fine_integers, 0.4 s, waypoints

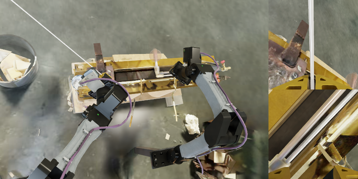R 386 -375 82, 20 -25 -95, -69 -72 4, 38. L 381 14 158, 83 -15 -53, 29 -69 66, 2. Camera 170 189 973, 17 -34 -93, -15 -94 32
38623,-37540,8235,27430,-10999,4236,3823,38123,1386,15793,22333,8320,11318,249

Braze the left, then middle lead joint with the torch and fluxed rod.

40752,-49899,8430,22437,-17442,4301,3940,38144,1377,15791,22337,8316,11325,0
